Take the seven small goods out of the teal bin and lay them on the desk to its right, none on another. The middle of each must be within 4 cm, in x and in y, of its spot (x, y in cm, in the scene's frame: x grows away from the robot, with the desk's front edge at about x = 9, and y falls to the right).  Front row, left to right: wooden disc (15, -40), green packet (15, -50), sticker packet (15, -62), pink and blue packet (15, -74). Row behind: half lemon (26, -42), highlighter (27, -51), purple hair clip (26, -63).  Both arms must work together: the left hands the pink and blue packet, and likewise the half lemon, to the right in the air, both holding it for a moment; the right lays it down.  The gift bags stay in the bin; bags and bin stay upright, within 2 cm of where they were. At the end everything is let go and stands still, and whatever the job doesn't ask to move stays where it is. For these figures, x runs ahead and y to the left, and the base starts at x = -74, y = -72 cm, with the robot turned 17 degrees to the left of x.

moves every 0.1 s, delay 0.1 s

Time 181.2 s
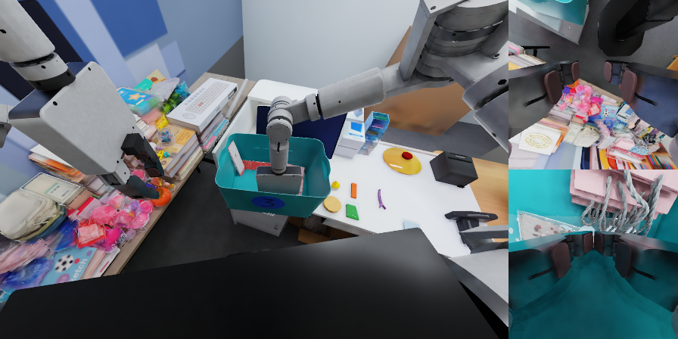C555 R533680325511599494599488490017e590528334 L435597307499600500511500401061e368529297 E491554

R498499501
R498500500
R497500500
R497500500
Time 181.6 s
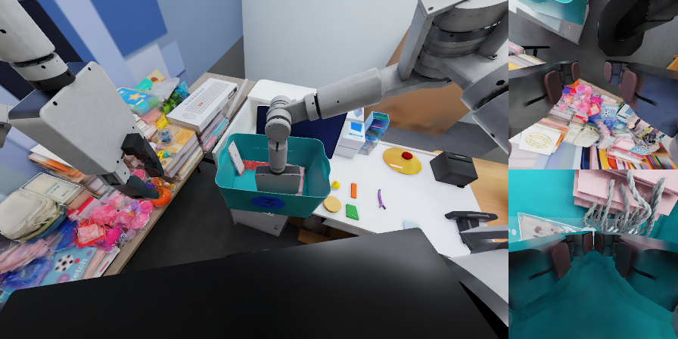C555 R532680326511599495599488489017e590529334 L435597307499600500511500401061e368529297 E491554

R498500500e503505502
R498500500e504505502
R497500499
R498500500
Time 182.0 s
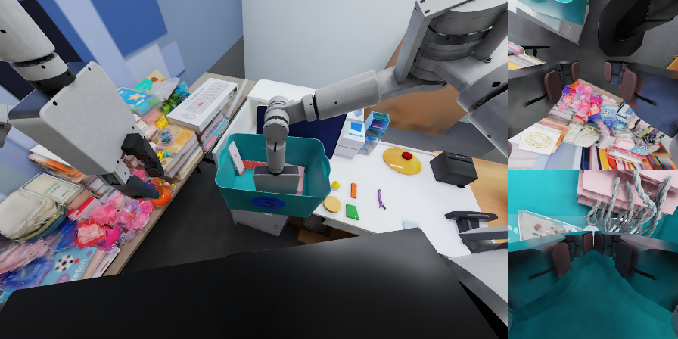C555 R531680325511599494599488490017e589530334 L435597307499600500511500401061e368529297 E491554

hold
hold
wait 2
R499492500
R498484500
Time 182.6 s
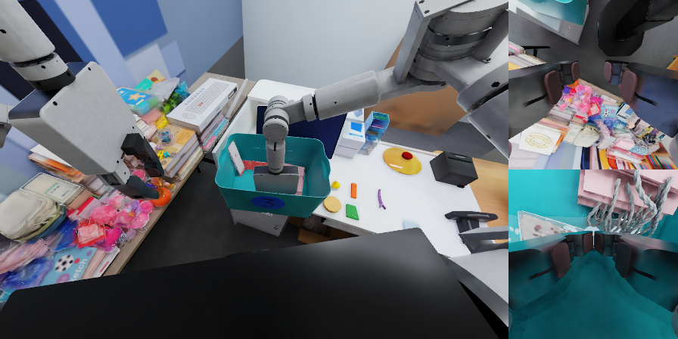C555 R531679325511599494599488490017e589530334 L435597307499600500511500401061e368529297 E491554

R498480501
R498478501
R498472501
R499466501
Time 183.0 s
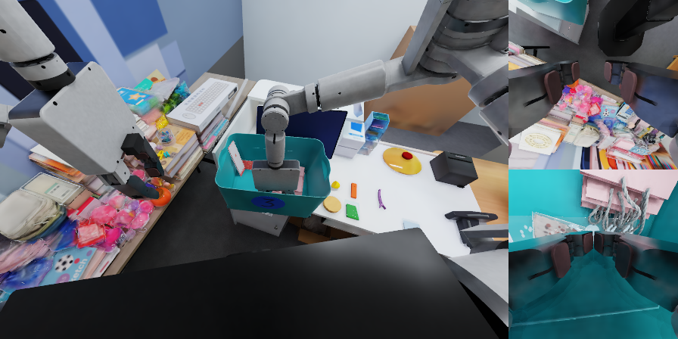C555 R529669325512599494599488489017e591524333 L435597307499600500511500401061e368529297 E491554

R500464507
R502463512501500501500
R506470519502500503520e524487498
R509477527502500504520
